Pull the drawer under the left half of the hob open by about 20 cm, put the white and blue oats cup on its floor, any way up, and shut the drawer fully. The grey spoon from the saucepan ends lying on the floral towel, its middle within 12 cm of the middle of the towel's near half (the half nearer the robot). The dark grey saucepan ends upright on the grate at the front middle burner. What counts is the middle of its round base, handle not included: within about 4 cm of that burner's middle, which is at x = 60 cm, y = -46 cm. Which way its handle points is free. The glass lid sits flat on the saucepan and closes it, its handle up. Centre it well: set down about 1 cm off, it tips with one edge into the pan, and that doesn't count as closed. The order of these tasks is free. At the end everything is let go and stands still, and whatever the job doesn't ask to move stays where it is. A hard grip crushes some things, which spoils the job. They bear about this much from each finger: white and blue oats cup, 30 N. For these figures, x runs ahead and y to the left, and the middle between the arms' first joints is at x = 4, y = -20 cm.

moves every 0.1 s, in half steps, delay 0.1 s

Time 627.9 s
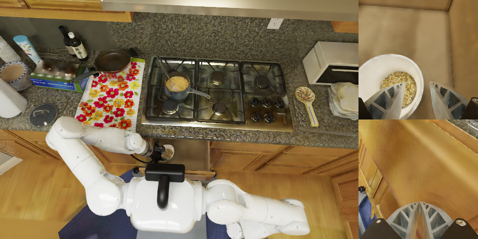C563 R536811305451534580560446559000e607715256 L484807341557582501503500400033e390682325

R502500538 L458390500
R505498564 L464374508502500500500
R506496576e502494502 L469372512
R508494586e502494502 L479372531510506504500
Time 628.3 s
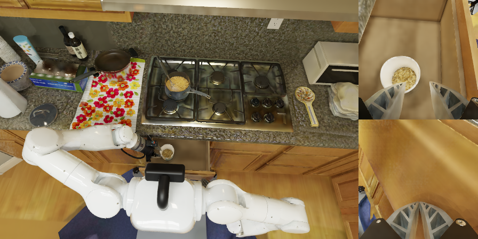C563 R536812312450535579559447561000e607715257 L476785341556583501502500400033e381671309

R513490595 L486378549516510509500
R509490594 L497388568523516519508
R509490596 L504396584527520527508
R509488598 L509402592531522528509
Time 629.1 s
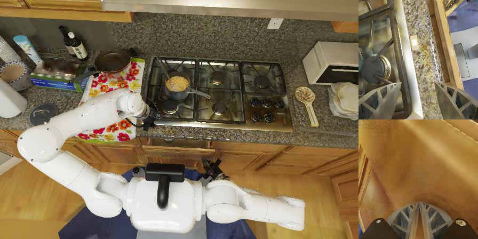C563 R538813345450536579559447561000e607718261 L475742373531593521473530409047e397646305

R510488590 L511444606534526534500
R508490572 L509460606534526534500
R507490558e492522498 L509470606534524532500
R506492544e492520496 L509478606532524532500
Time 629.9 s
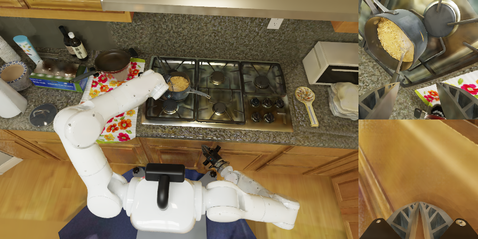C563 R539812363450535579559447561000e605724262 L478725419503579561426543448051e427638315

R520492461 L505486602530524533500e544522536
R517500443 L506494574521518523500
R513508437 L502496550515510515500
R506506462 L503500524508504508500
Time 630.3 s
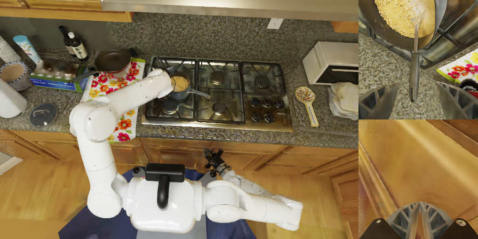C563 R542811355451533581560445558000e606720261 L479722439499565576412535469051e435641320

R501506484 L500502506
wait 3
L500504500
hold
hold
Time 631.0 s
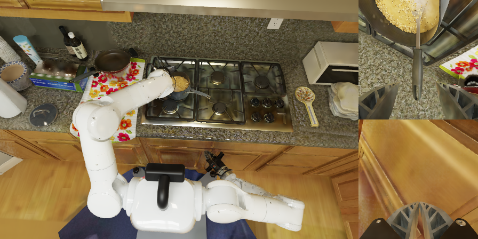C563 R543811354451534580560446559000e607719260 L479722439498564577411534469051e437642321

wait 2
L501520520
L502540540
L502550546
L504546548
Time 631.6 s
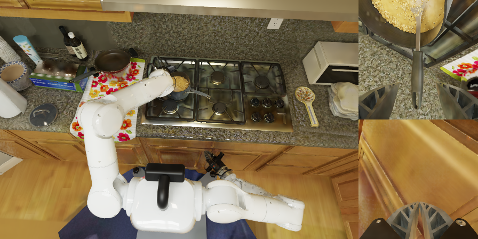C563 R543811353451534580560446559000e607719260 L479727445498564577411534469051e439646325

L502538542
L500532536
L501516520498500500460
L500504506498500500460
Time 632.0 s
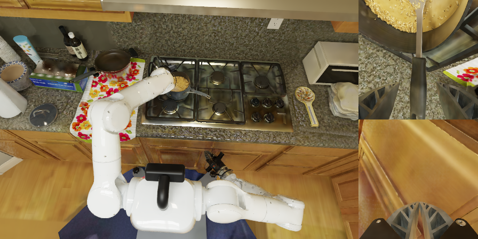C563 R543811353451534580560446559000e607719260 L479735453498565576411534469037e442653331

L500496500500500500463
L500500498500500500478
L500500500500500500478
L500500500500500500478
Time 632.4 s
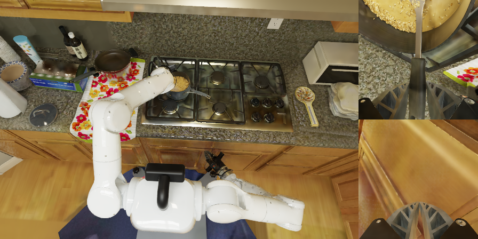C563 R543811353451534580560446559000e607719260 L479735453498565576411534469023e442654332

L491480510
L483462521
L472438531
L470426534
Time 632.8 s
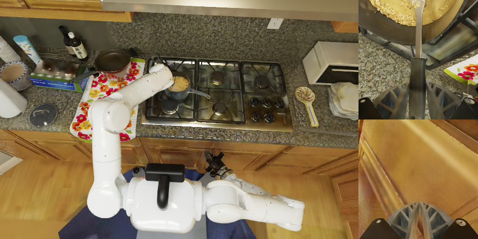C563 R543811353451534580560446559000e607719260 L477730456499566575411533470023e441653331

L475406527
L483390519
L493406512
L496432508
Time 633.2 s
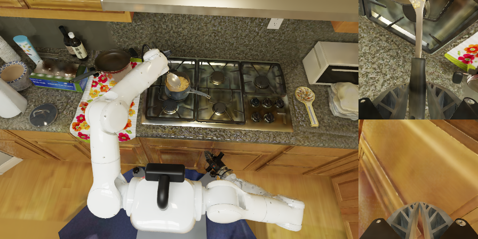C563 R543811353451534580560446559000e607719260 L473711460498565576411534469023e441651330

L500470502
L502484502
L504496500
L504496500
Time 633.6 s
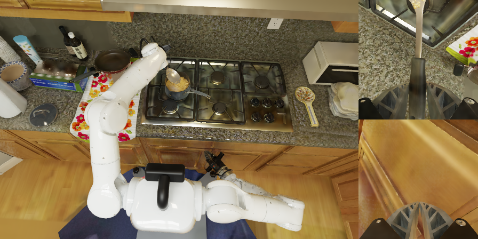C563 R543811353451534580560446559000e607719260 L473708460498565576411534469023e441650329

L502496500
L502496502
hold
hold
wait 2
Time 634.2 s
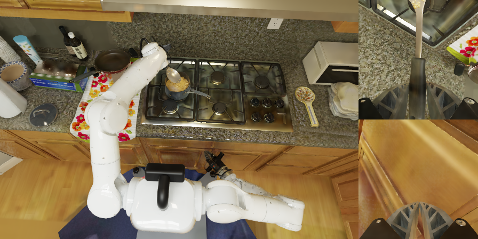C563 R543811353451534580560446559000e607717261 L473707460498565576411534469023e439649328

R507478490500496504500 L481506485498498496490
R513456481500494510500 L463512472494496492490
R527426471499490516514 L430516453491490486490
R532402462497486520505 L409522438489486483490
R533392476493486516500 L396528431487486483490
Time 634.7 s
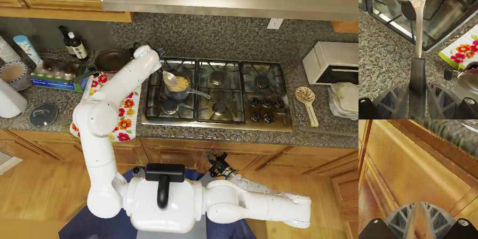C563 R545799349443528578562452562005e609707264 L464711452499568573415538464023e432646324

R528388493491484514500 L394528429487486481490
R518380509489484515511 L396528429487486481490
R515380523487486513511 L396528429487486481490
R502380540486486509512 L398530427487486479490
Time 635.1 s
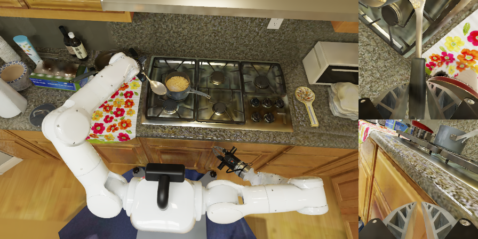C563 R550771349431524569561468572010e607678274 L442717436502576565425545451023e411643313

R492388548482488505507 L398532427487486479490e401522443
R475392569482496501509 L398536429487486481490e407532444
R464402582482498495506 L401538433487486481490
R448420585480498491507e452428500 L401546439487486481490
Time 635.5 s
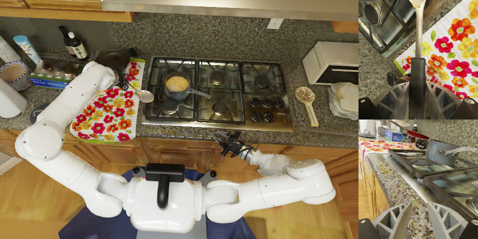C563 R548754361429531563561480577020e599659279 L423723423506580559435549441023e395646303

R444434591477502489505e463452490 L401554445487486481490
R439418599482504493507 L401566451487488481490
R439424597482504491505 L404570459489488483490
R441430599482508491507 L402574465489486483490
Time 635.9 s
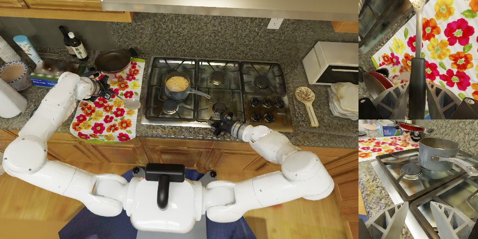C563 R538741379434548559563492577029e589647282 L404734412512584552447550432023e382655294

R441436601478510491505 L404576469489488483490e455568484
R443450599475518489505 L417580476491490486490e464564492
R445460599475528487500 L435586479491490488490
R454484578477536489500 L463588486496494492490
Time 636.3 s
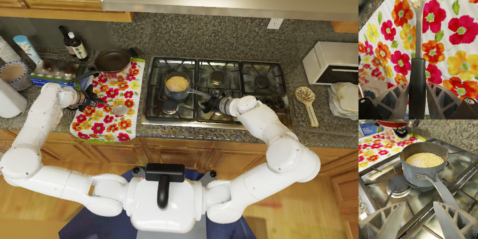C563 R529730400446562557573501568037e577640291 L386750406517586547457550424023e375667291

R461496564482538491500 L484586493
R468510552480540491500 L498576494
R470510552481542489500 L502562496
R470512550483540489500 L502540498
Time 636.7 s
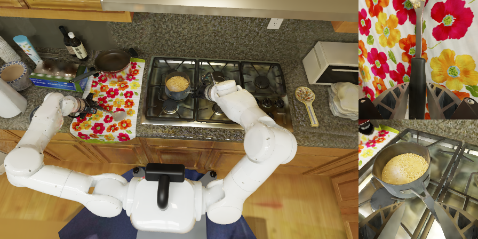C563 R523730413469575559591505541037e560636300 L382765405518586547460550423023e373673293

R468512550484540491500 L502526500
R470512550482540491500 L502508502500500500515
R470512548484538491500e502562580 L500498500500500500514
R474510539490528494500e566582581 L498496500500500500512
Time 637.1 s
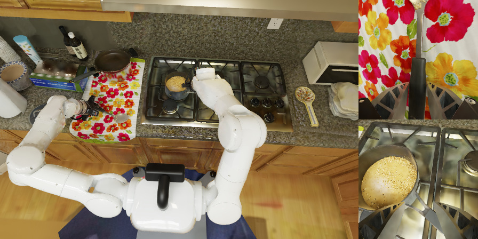C563 R520732423498584554600498508037e547641312 L382769405518586547460550423034e372674294

R475510525490524504500e574590574
R481508513494512508500 L500502498
R484506503496502506500 L500504498
L500504498
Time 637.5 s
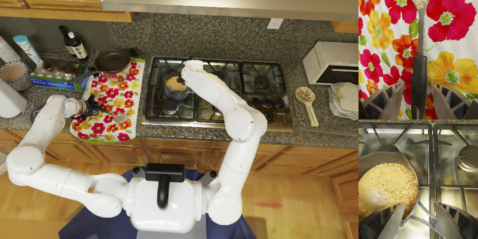C563 R517734426502587550600499498037e554651322 L382769405518586547460550423036e372674294

R498496502
R496498502
R496498502
hold
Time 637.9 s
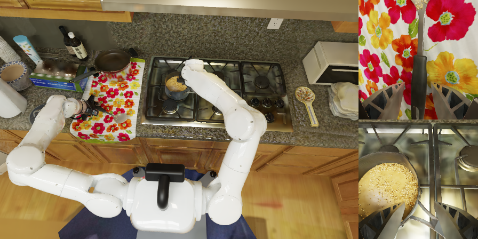C563 R517734426502587550600499497037e554652322 L382769405518586547460550423036e372674294

hold
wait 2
R498518508 L498480490
R499534516 L493460482
R501550522e513546529 L483440483500496504500
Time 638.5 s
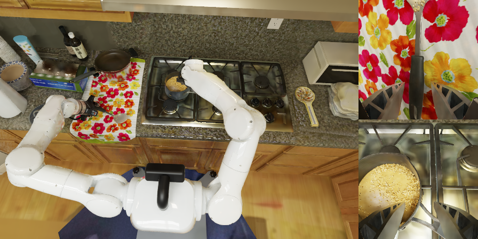C563 R516735428501587550600500498037e554653324 L382767403518587546460549423036e372673293

R503556528e516556533 L473434481498492508500
R499556524 L443434485495484520500
R503548522 L417438486490476533500
R501536520 L409440486488472537500
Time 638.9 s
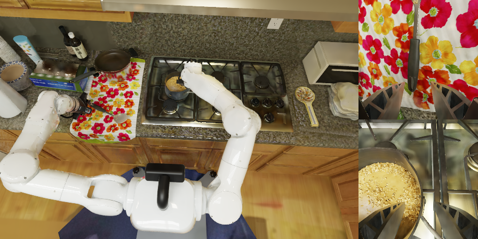C563 R516746433501587550600500498037e555663330 L370754398500591542463539416036e374667289

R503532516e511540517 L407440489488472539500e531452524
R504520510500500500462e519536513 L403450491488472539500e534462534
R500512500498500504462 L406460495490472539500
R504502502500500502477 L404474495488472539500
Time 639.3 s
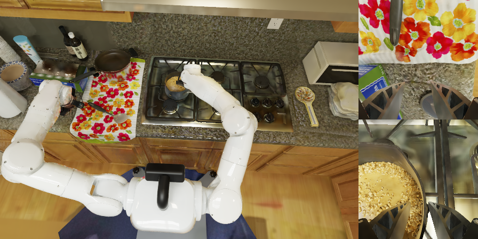C563 R517750435502587550600499498006e556668332 L349746395467590530475522406036e381659297

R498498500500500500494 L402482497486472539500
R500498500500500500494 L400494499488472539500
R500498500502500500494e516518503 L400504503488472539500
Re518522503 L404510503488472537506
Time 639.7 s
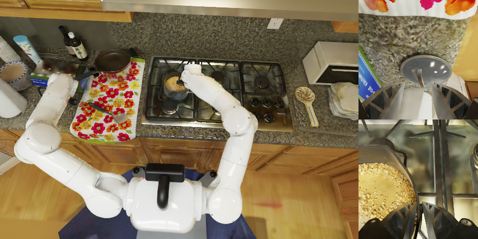C563 R517750435502586550600499498006e556669332 L328746394439579511492507401036e390660312

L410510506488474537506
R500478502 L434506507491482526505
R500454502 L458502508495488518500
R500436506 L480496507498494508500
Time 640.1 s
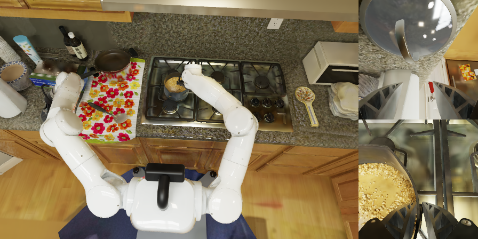C563 R517750434501587548600500498007e558670332 L314748394425566497505500400042e396669326

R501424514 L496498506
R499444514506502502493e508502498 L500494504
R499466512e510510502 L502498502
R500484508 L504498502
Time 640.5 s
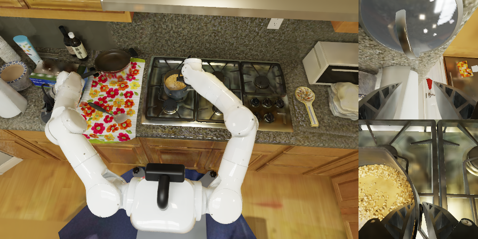C563 R516742434501587549600500498007e557668331 L312748394424564495506499400043e398672329

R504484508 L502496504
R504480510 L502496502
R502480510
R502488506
